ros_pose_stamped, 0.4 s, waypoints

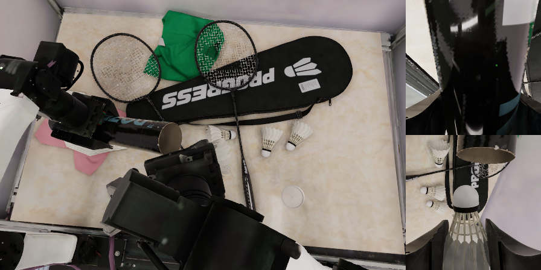R 225 13 336, 54 22 -81, 76 29 58, 43. L 291 244 178, -3 -13 -99, 98 -18 0, 62. Camera 149 3 776, 25 3 -97, 10 -99 -1
right_pose: {position: {x: 0.2251, y: 0.0134, z: 0.3360}, orientation: {x: 0.539, y: 0.785, z: 0.254, w: 0.171}}
right_gripper: {position: 0.0435}
left_pose: {position: {x: 0.2911, y: 0.2437, z: 0.1783}, orientation: {x: 0.767, y: 0.638, z: -0.053, w: 0.041}}
left_gripper: {position: 0.0616}

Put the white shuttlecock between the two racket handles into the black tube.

right_pose: {position: {x: 0.2375, y: 0.0225, z: 0.3327}, orientation: {x: 0.535, y: 0.780, z: 0.252, w: 0.205}}
right_gripper: {position: 0.0389}
left_pose: {position: {x: 0.2911, y: 0.2437, z: 0.1783}, orientation: {x: 0.767, y: 0.638, z: -0.054, w: 0.041}}
left_gripper: {position: 0.0204}
